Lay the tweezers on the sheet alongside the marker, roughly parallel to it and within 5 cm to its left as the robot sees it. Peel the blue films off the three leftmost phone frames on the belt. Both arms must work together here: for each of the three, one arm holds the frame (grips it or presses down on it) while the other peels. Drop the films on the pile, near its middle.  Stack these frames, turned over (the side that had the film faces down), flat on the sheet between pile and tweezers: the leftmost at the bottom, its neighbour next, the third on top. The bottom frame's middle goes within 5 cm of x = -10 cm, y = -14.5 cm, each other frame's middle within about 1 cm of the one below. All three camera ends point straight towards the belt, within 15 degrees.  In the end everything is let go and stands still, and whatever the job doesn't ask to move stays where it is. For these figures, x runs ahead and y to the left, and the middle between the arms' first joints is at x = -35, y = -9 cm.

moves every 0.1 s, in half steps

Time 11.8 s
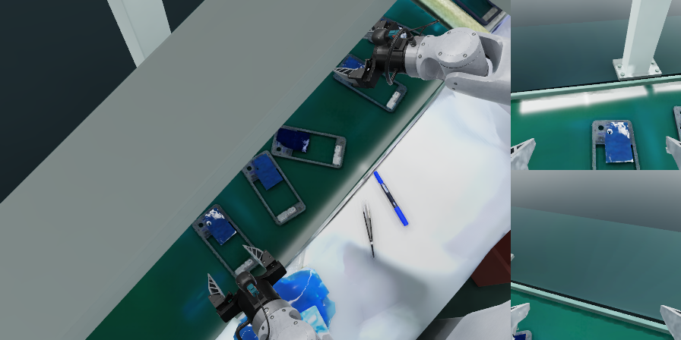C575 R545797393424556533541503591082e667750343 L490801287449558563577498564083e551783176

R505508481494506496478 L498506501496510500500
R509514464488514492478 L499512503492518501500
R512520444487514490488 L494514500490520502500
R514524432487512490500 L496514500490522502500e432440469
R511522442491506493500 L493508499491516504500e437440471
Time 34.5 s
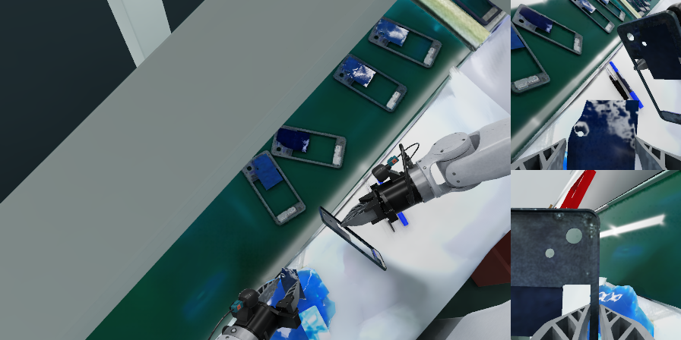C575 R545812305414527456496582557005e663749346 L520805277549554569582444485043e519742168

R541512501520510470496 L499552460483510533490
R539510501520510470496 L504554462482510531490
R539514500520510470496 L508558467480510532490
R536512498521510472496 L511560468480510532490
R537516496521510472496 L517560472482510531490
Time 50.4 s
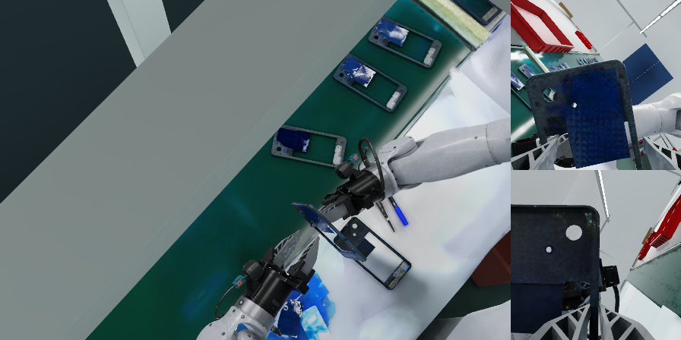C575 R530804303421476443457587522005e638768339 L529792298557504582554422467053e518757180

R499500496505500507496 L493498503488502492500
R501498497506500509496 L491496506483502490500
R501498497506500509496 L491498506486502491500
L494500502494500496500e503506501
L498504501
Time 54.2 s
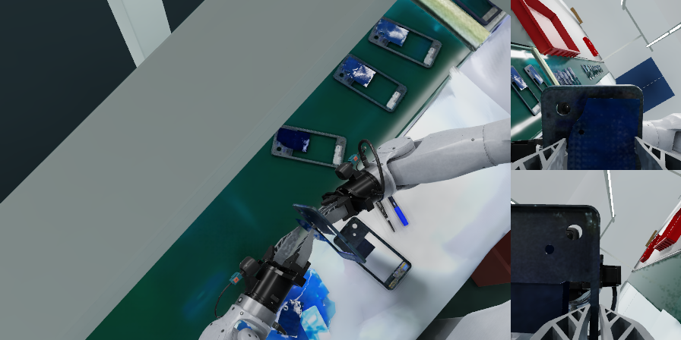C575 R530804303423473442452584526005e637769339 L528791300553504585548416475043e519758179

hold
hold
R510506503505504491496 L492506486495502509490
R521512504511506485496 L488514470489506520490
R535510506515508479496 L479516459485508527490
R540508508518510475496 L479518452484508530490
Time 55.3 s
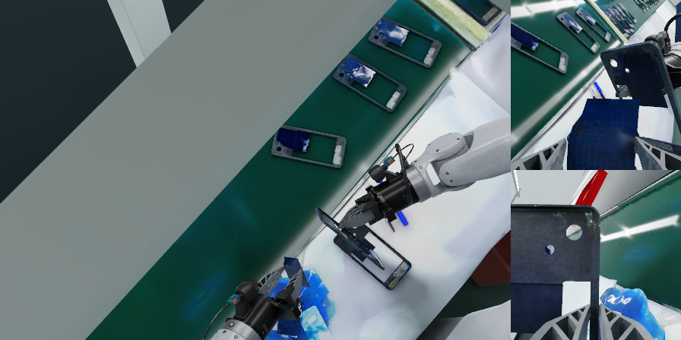C575 R545812305414524454494584555005e661750346 L521802281552546572577438484043e518744170

R539506506521510472496 L489536457483508528490
R540510503520510470496 L493542460482508531490
R538508504521512472496 L496544463484508530490
R538510502521510472496 L501546465483510528490
R536510498520510470496 L501548465483510528490
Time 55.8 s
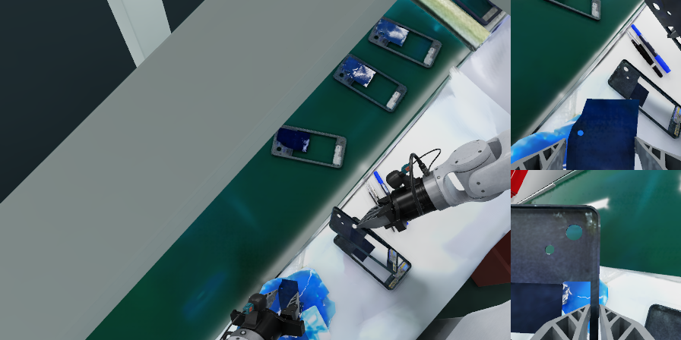C575 R555818306422556471523568569005e669741346 L519814271541570559590460485043e519740167

R532512500521510472496 L503548471483510528490
R533512496519510473496 L506552472483508528490
R531518496520510470496 L510552477483510528490
R529518493520508470496 L514554475481510529490
R520520485519508473496 L516554481483510528490
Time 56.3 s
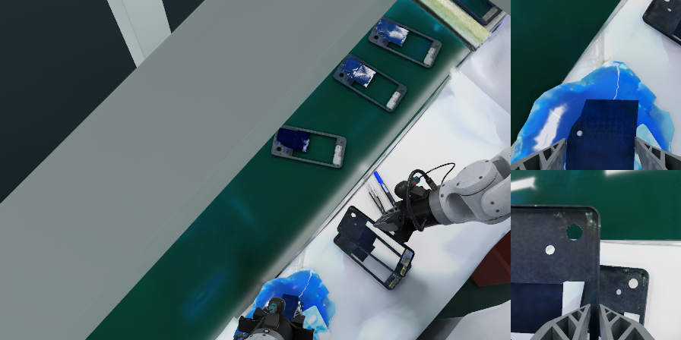C575 R565824308440580494548542577005e667742346 L519827264522587544597484483043e520740167

R517526483517508474496 L520556481484510526490
R511530480517508474496 L516540487486510523490
R510532481519508471496e431560500 L514524492487508522490
R504534479517506472496e424564494 L508510499494504513518
R501538480516508474496 L511504500498504501518
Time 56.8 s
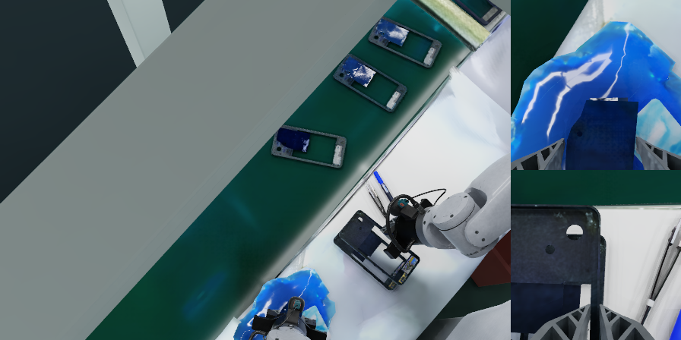C575 R570833307465592515563512577005e652753346 L521835262508594534597499478051e519744170

R496536484513506480496 L500502515500502500514
R496536484510504483496 L494498533
R496532491504502490496 L490494556
R496530489 L487490570503498501500
R500520496 L489490554
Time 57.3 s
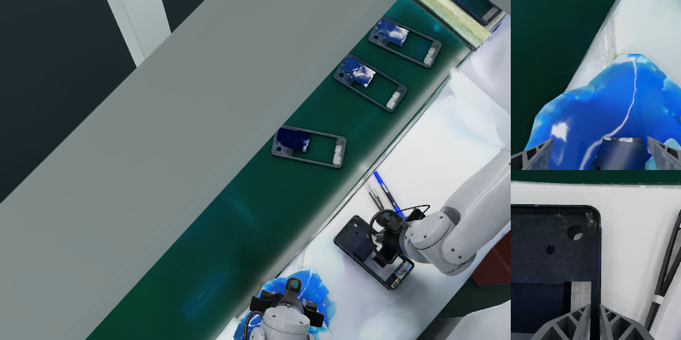C575 R570841306475594522566500575005e641761344 L520834272508594534598499478059e517750177

R500514496e488496503 L489492554
R499512498e486494503 L487492564502500499500
R496510501 L488490572
R496508500 L489492569503500501481
R496506500 L495494573503500501481e480506564
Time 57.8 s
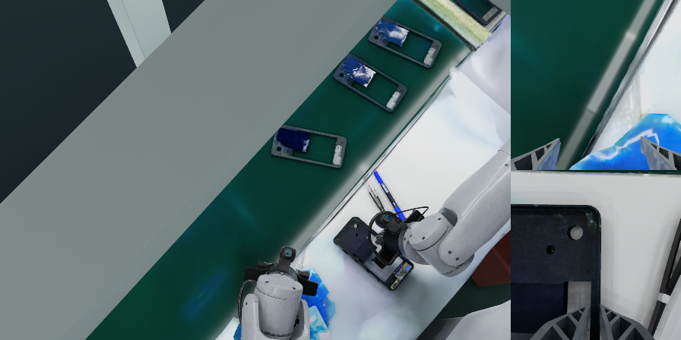C575 R570844306475594522566500575005e640760344 L517832286508593536598499478051e514755188

R497506499 L496494571502500499489e480498564
R499504498501500502516 L498494570
R499502496500500500516e489492504 L505494571503500501500
R500502496500500500512e485490506 L511496571
R494498500 L516498567
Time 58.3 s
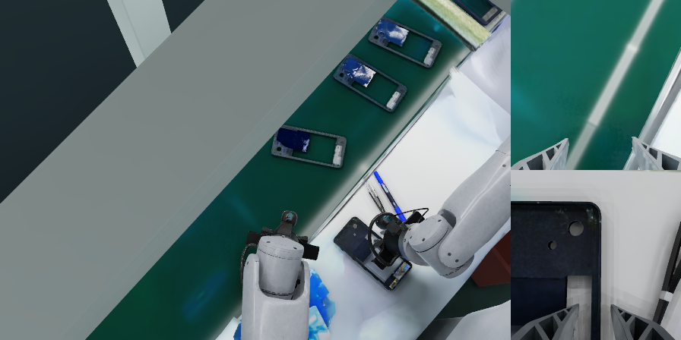C575 R570845305475594522566500575020e638760345 L518832303509592537598499479040e512757203

R496498500 L522496571e496498566
L525496568502500499500e497492564
R499488498 L523498564
R500478500 L533504562503500501500
R498472501 L538502558
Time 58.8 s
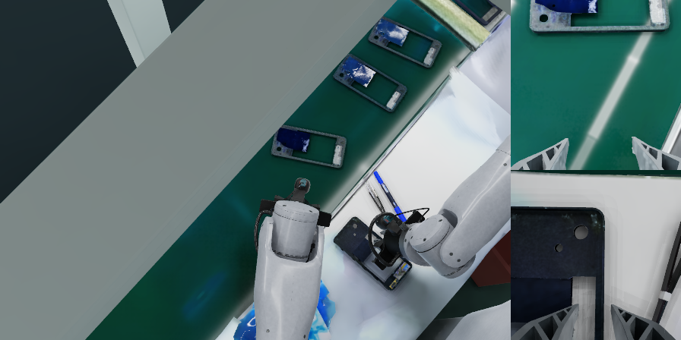C575 R570842305475594522566500575020e639758345 L526832321508592539598500479040e514759220

R499468503493500505500e513470516 L543504554e511496554
R499464503485500510500e532460520 L546504557e512494558
R502466510487502512500 L542502552503502501500
R508462514484502513500 L544504551
R510454513478502515500 L547510552
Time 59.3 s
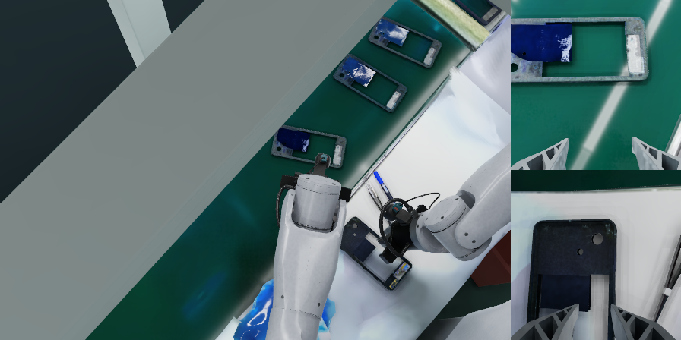C575 R569834304467594509564515575020e647751348 L535833333509591540598500479040e518760232

R508468520488504509500 L534506536e510486541
R512470523489504511500 L530506531502500499500e503478535
R512462519479502517500 L519506536
R523462536479504517500 L530508537503500501500
R526464543479504517500 L529508536
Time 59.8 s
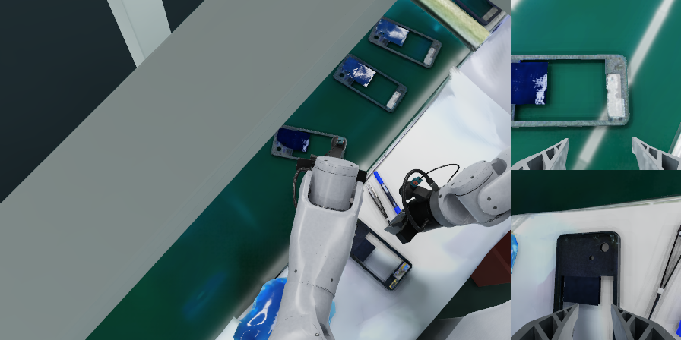C575 R572824308453588490559540570020e667738346 L544834344509590542598500480040e522759243

R529470545478504515500 L526512526e513486533
R531472550478506515500 L523510525502500499500e511480532
R532476552478506515500 L507510523
R530478553481506516500 L510510520503500501500
R529478551481506516500 L511510517
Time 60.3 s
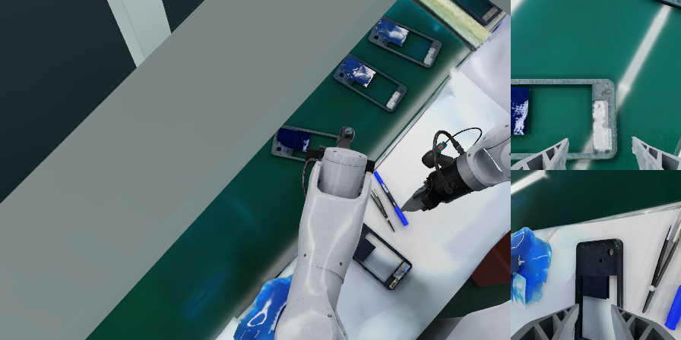C575 R578816317439574472551564558020e684727339 L549837350509589544598499481040e526757249

R531480546480504515500 L510514513e509490518
R522492532488504507500 L507510508e504484516
R517496527490504506500 L499506507501500504500
R516488519485502510500 L497508508
R519492525488502507500 L502510506
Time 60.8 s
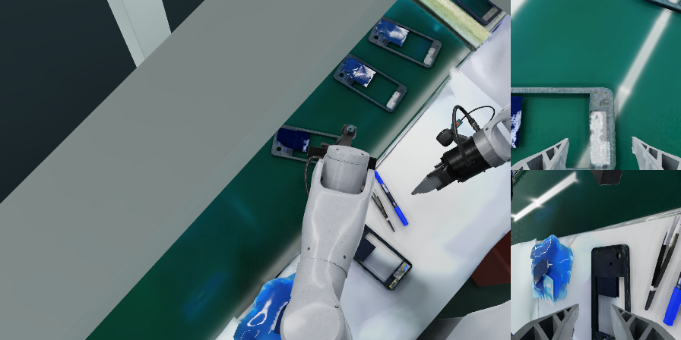C575 R583812323432563463545576548020e688724335 L550839352509589545598500481040e527756252

R514496518491502506500 L503510503
R510496515493502505500 L503508503502502499500e499488509
R512498513493502505500 L501508502e499488507
R509498512491502506500 L494506502
R511498511491502504500 L498506505
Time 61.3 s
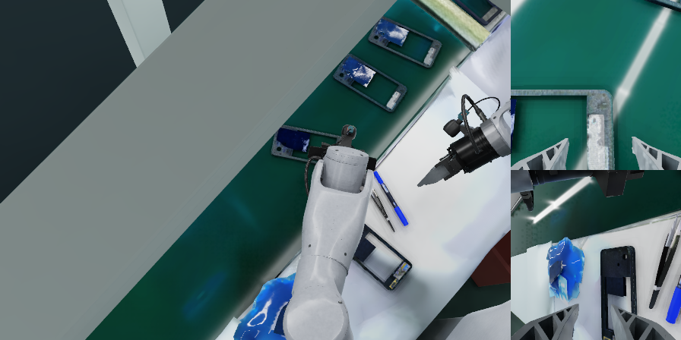C575 R585810326429557460541581542020e689723335 L550841352510589545598499481040e528755253

R509498512493500505500 L500506504
R507498508495500504500 L501506502
R504502505 L502504499
L502504499
hold
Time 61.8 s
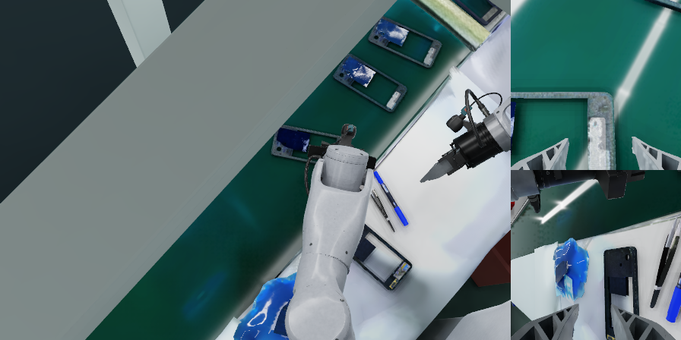C575 R586810328427554458539583539020e688723335 L550842353510589545598499480040e529755254

hold
hold
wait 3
L501512502
L501522504
L503528503500498500500
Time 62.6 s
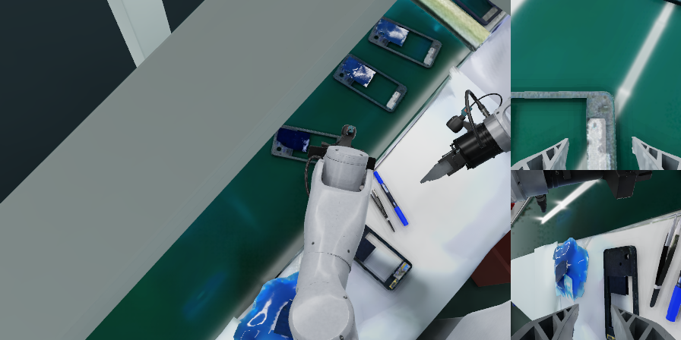C575 R586810328427554457539583539020e688723335 L550845354510589546598499480040e530756255

L502526506
L501518504
L501512504
L500512506
L502514506
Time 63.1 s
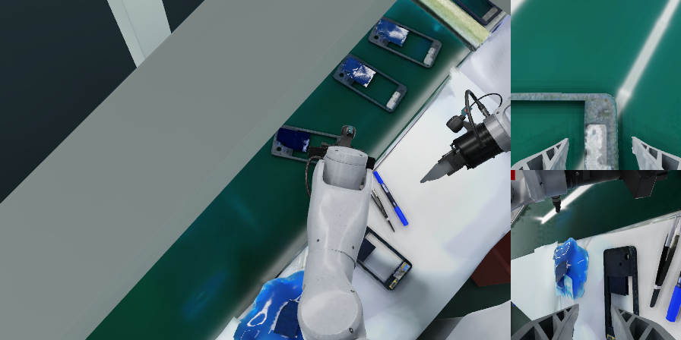C575 R586810328427554458539583539020e688723335 L551849355509588546598499481040e534758257

L501512504
L502512506
L500512506
L500508504
L500504500501500502460
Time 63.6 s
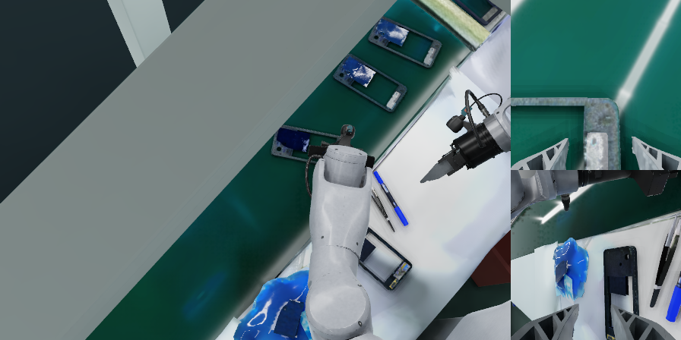C575 R586810328427554458539583539020e688723335 L551851356509588546598499481040e537758258

L500502500501500502460
L499500498500500500476
L497500499500500500479
L497500499500500500479
L497500499500500500479
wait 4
L500486500
L500472500
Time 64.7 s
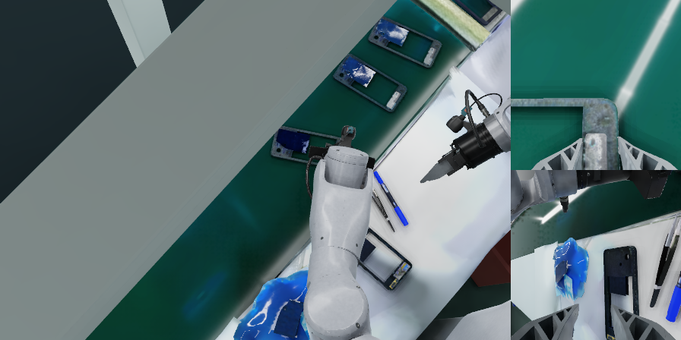C575 R586810328427554458539583539020e688723335 L551850355509589545598500481022e534758256

L501444502512502493490
L500426500523504488490
R490500496495500504500 L491428482527504487490
R482502492488500509500 L492432469529506486490
R484504491490500506500 L491450471522504489490
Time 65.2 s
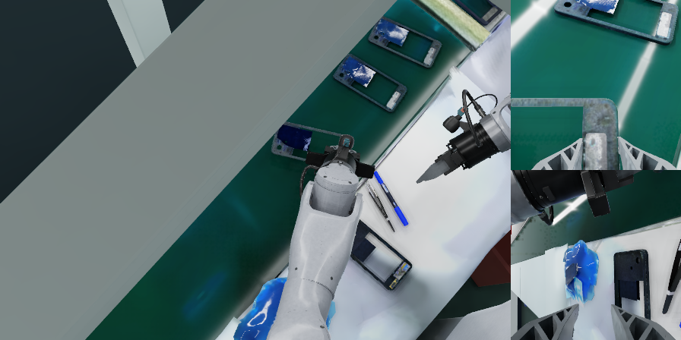C575 R584809327425549455536587535020e686725337 L550835351519577561597495476022e520756242

R476508488491500504500 L489460461522504489490
R461508483490500506500 L490458452527506487490
R465508484490498506500 L487474451522504489490
R465508482490498506500 L488478449522504489490e481510419
R458510482490500506500 L493476440524506486490
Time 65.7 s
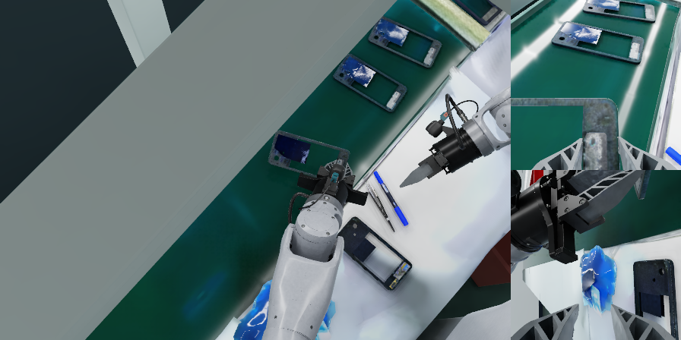C575 R575811325422540452530591527020e680731341 L548826340530559575595491469022e513756223

R465508482491498506500 L485482448519502488490
R465508482490498506500 L485480448520502490490
R458508482488500507500 L490472442527504487490
R465508482490498506500 L487484447519502488490
R465508482490498506500 L487486447519504488490
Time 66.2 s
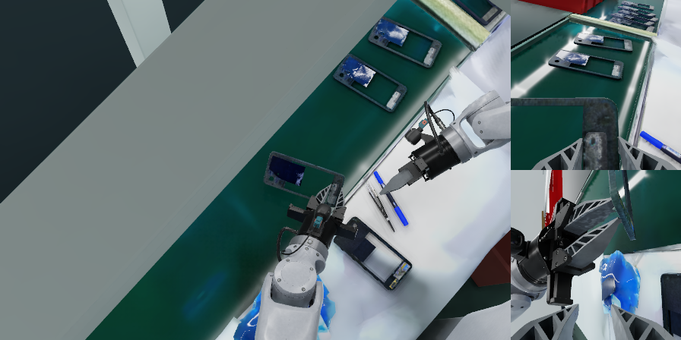C575 R565811321420530449524595519020e672737345 L545821326538539584592488463022e511756205

R458510482490500506500 L490476442527506487490
R465508482491498506500 L484486448520502490490
R465506482490498506500 L484484448520502490490
R457506483488500507500 L486472443525504488490
R463506483491498506500 L482486451518502491490
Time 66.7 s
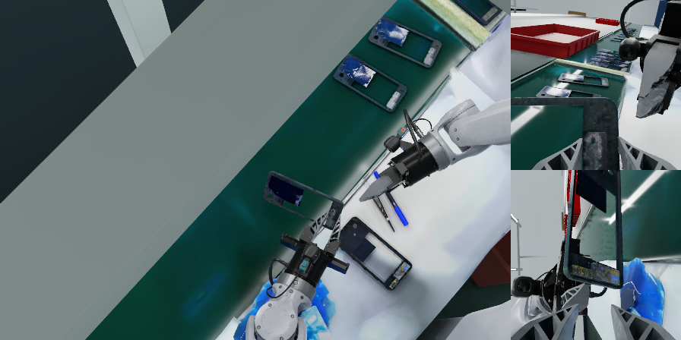C575 R555813318418521446518598510020e663744347 L543815312546516588589487456022e513756193

R462502481490498508500 L490476454520502490490e514510466
R456498481488500509500 L497460449527504487490e518512465
R464500480491500506500 L496472457521502487490
R466494479490500506500 L502466462520502490490
R462490481488500507500 L509452464523504488490
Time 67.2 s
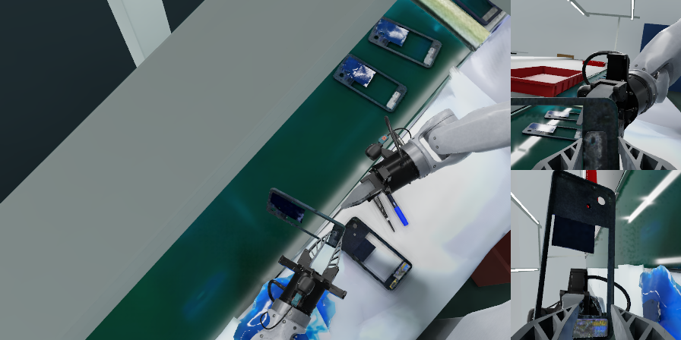C575 R546812314417511445512599502020e655750347 L543807301549496587586488451022e516757187

R467490481491498506500 L511458468522504489490
R474486483492498507500 L511466480520502490490
R476482484491500506500 L512468487518502491490
R481486484493500505500 L513472490517504493490
R484488487495498504500 L510476494513502495490e518522491
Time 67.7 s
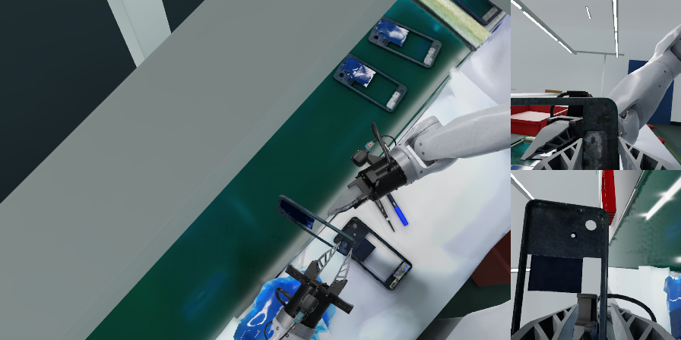C575 R538808310417502444506600495020e650754347 L547797294552476582583490445022e518759185

R487492490494498502500 L507480495510500494490e519522488
R493494494e502510495 L503486497507500495490
R491488493493500505500e499516492 L507482497514502492490
R487484488488500509500 L510470494523504488490
R491492488491500506500 L510484498515502494490
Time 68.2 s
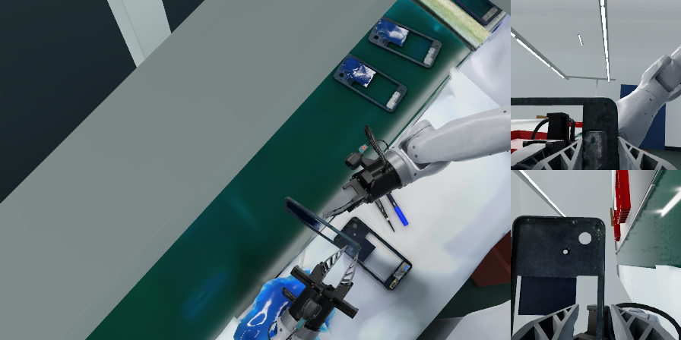C575 R535805308417495444502599489020e648756346 L549793292552463577581491442022e521764184

R498500494 L501496504e514516497
L499498503e510510494
L499496503
L499496503
L499496503
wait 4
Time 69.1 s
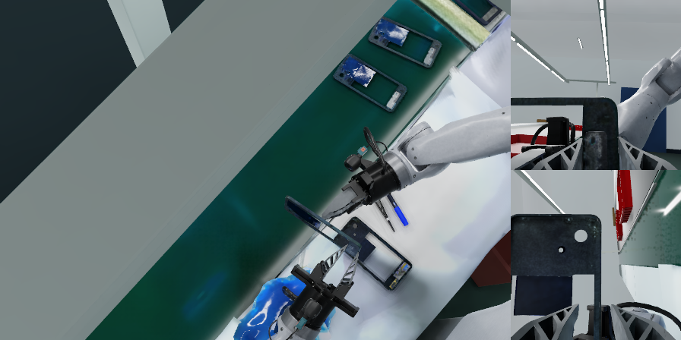C575 R535805308417494444501599488020e647757346 L549792292551462577581492442022e522765184

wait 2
R491500493
R481500484
R476500477
R476498477
R480500482501500502500 Le516514491
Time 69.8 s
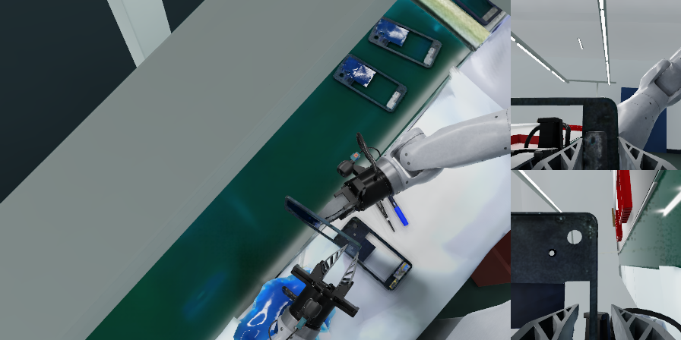C575 R531805305417495444502599488020e645759345 L549792293551462577581492442022e522765184

R483500483 Le519516488
R491500488501500502480
R496498495498500501480
R499500498500498500493
hold
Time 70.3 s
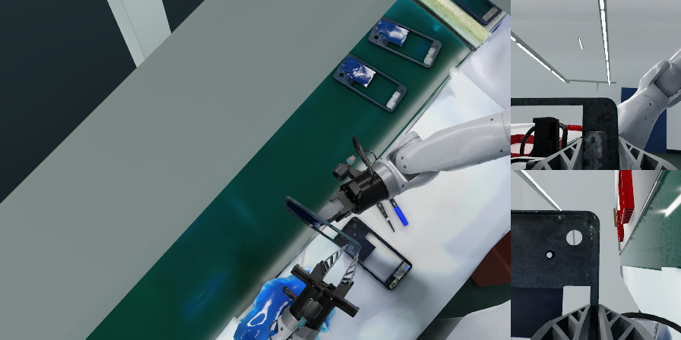C575 R529805303417494444501599488005e643760345 L549792293551462577581492442022e524767183

hold
hold
L500500500500500500532
L499500498499500498532
L491500488489502494525
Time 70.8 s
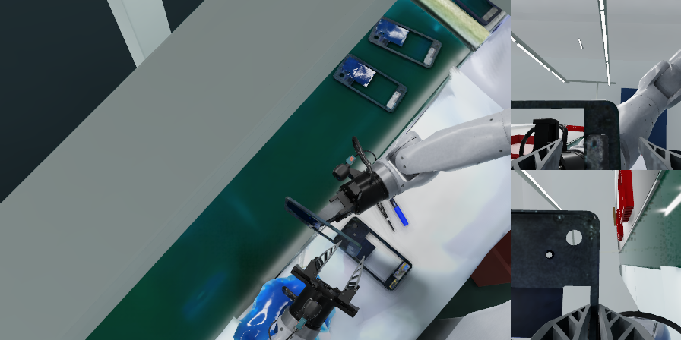C575 R529805303417494444501599488005e643760345 L548792292551462577581490442050e524767182

L485500480478504489506
R500498500503502507496 L472506479473506485500e498474468
R500498500507502512496 L465508484470506484500e498476475
R501502497510502515496 L462512498470504484500
R499502498515502520496 L465514510468506485500
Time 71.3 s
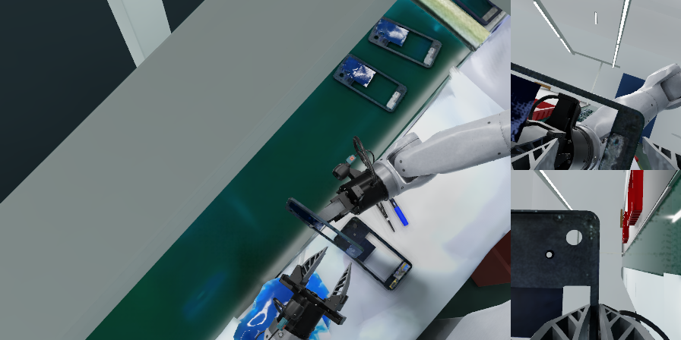C575 R529804303418490444490599496005e642761344 L542794290551476583574463444053e523761177

R499502498515504522496 L466510518469506487500
R500500500516504524496 L464508519471506486500
R502500499516502524496 L466502518470506484500
R498502501515504522496 L468498517470504484500
R497502499515504522496 L470494516471504486500
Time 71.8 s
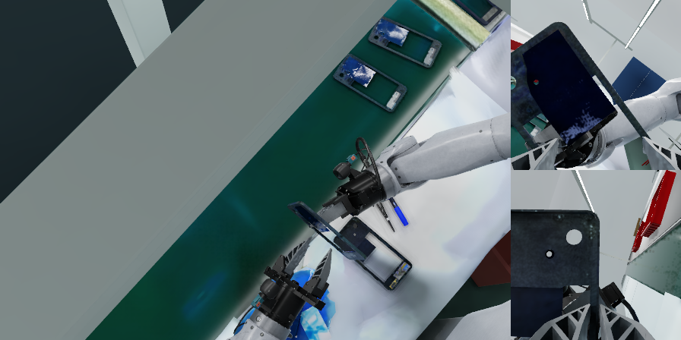C575 R529804303419481444469594512005e639764342 L534795295553492584563437454053e519757179

R499500498515502522496 L474492515471506486500
R500500500510502513496 L480492510482504492500
R500500500506502510496 L483490507487502494500
R502500499507502512496 L485494506484502491500
R499502498506502510496 L485492506486502493500
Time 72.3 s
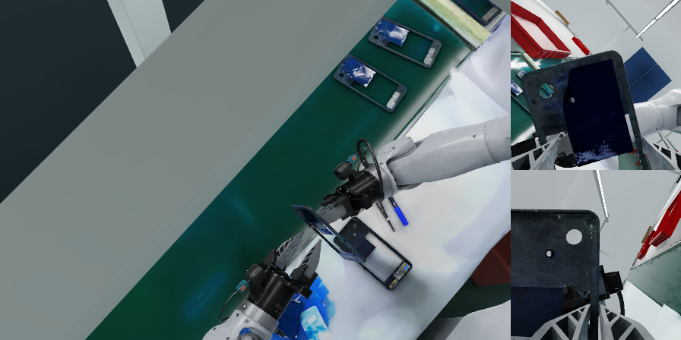C575 R529804303421476443458588521005e637767340 L530793297556501583555425464053e517755181

R499500498506500509496 L487492505487502494500
R500500500502500506496 L491496504492502497500
R498500501503502507496 L491494504490502496500
R500500500506502510496 L491494504484502491500
R502500499506502509496 L491490504486502493500
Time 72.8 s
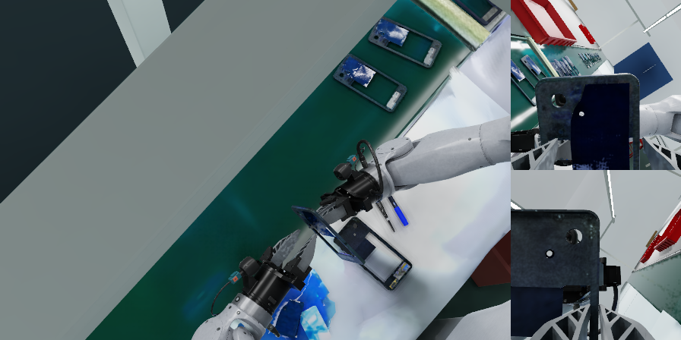C575 R529804303423473443451583526005e635768339 L528791298558507581549418472053e516753182

L494494500492502497500
L496498500
L496500500
hold
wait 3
L504502509
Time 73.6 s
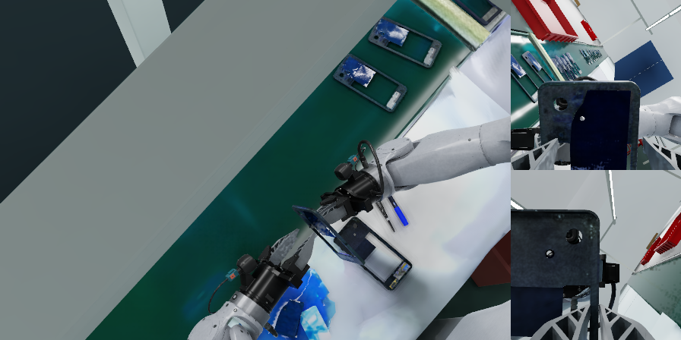C575 R529804303423472443451583527005e635768339 L528791299559509580549417474053e515753182

L509504518
L515502522
L517502521501500502500
L514502518
L514498514
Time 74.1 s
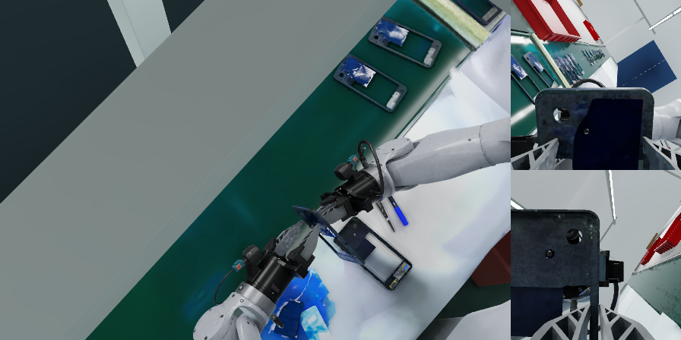C575 R529804303423472443451583527005e635768339 L530792303558510581549417474053e515754184

L507498508
L505498502
L503498501502500499460
L503498501502500499460
L501502502500498500460
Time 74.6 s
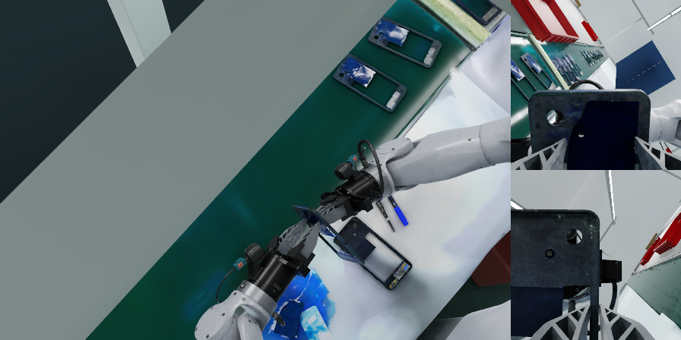C575 R529804303423472443451583527005e635768339 L531791304558509581549417474043e515754185

L501502502500498500460
L502502499500500500460
L498500494
L494500491
L490500487502496499490
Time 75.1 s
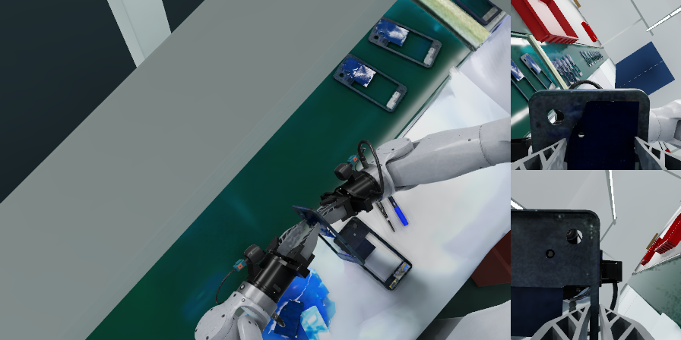C575 R529804303423472443451583527005e635768339 L530791303558508581549417473043e515754184

L488500486
L488500487502494499490
L489496489504494499490
L493498488505494496490
L491496488505492496490
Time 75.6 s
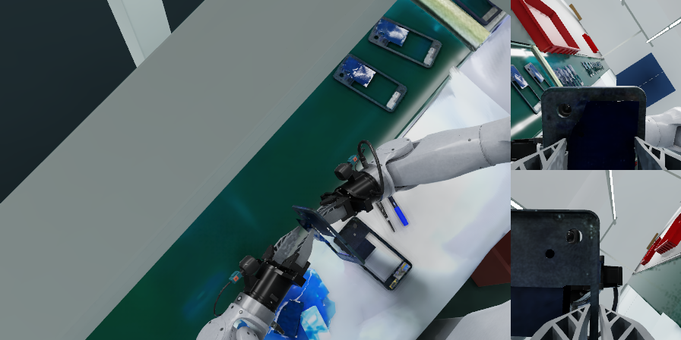C575 R529804303423472443451583526005e635768339 L528791300553505584549417474043e516753181

L496498491502494499490
L499498496
hold
hold
hold
R509504501505502491496 L494504485495504509490
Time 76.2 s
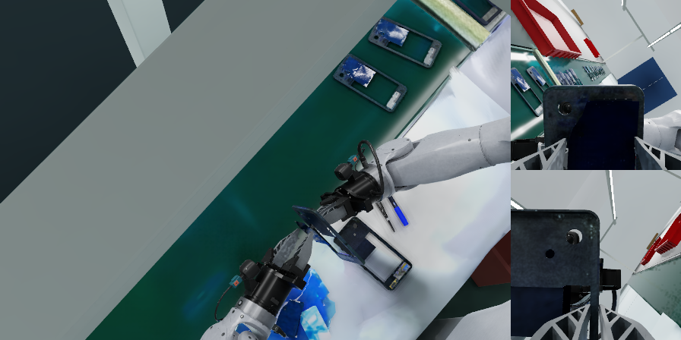C575 R530804303422474443452583527005e636767339 L528792299553506585550417475043e517752179

R520510503511506485496 L488512470490506519490
R533510508517508478496 L478516457486508529490
R540510510519510473496 L477522449481510533490
R544508513519510473496 L477524447481508533490
R543508511521510472496 L479528448483508533490
